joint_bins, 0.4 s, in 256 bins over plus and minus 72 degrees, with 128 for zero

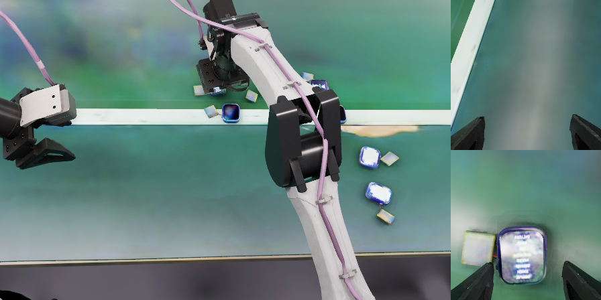R joints 18 157 145 -59 1 0, 566 -49 30, 32 9 -94, 30 -95 1, 53. L joints 17 104 81 -69 38 94, 342 230 149, 15 -59 -79, -97 -24 0, 67. Camera -7 2 715, 50 -7 -86, -4 -100 6

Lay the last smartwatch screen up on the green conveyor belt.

123 89 78 140 126 123 155 128 128 128 128 128 128 193
